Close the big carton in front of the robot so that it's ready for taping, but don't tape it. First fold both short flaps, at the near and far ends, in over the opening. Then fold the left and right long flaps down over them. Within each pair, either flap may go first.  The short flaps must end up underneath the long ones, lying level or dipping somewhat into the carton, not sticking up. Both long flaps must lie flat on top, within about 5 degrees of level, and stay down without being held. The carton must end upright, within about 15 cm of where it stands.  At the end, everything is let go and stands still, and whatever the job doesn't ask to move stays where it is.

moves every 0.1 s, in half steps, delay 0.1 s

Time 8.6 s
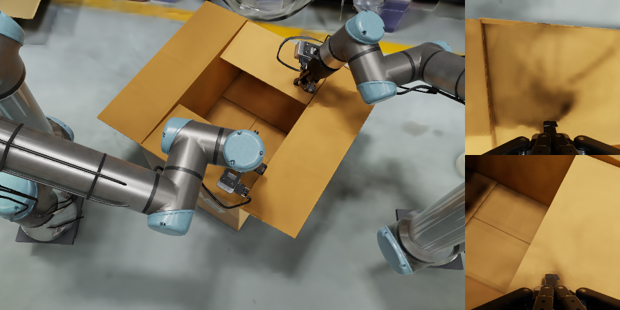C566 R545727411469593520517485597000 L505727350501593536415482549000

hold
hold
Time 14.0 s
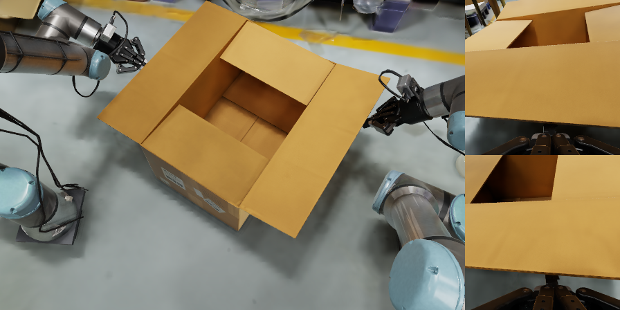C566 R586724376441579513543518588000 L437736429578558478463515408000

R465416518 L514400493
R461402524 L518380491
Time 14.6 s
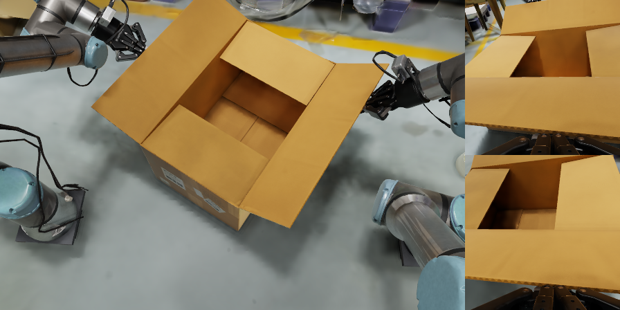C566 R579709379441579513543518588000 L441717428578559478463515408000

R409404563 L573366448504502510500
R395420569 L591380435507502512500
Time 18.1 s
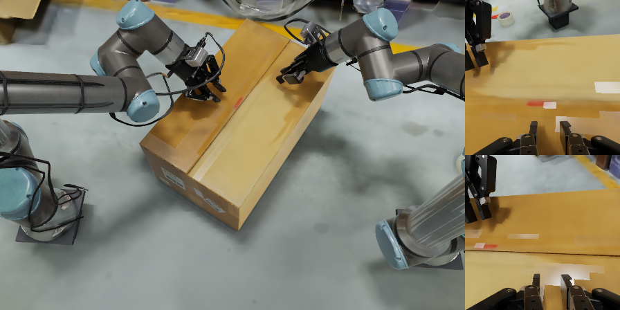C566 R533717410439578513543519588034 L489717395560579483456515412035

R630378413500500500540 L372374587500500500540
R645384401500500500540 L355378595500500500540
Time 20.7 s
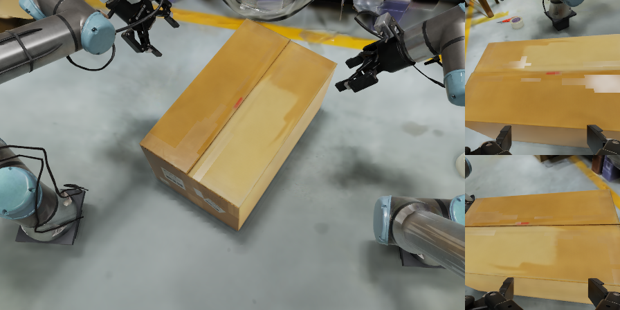C566 R563691390439578513543519588087 L459690415560578484456516412087

hold
hold
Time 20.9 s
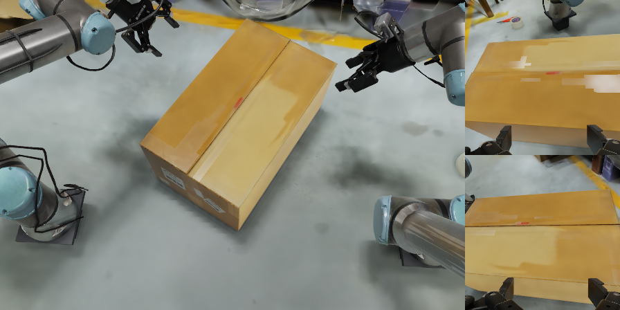C566 R563691390439578513543519588087 L459690415560578484456516412087

done
